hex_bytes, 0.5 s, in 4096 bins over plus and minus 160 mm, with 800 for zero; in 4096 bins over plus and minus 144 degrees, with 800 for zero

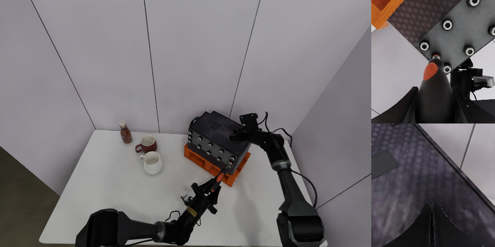R 251 637 544, -26 64 73, 94 1 33, 0. L 136 702 321, 65 -6 76, -59 -67 45, 32. Camera 901, 2 74 68, 100 -3 0

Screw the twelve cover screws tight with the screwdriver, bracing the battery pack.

800800800800800800FFD7F77FC80D7FE8017FCFFF
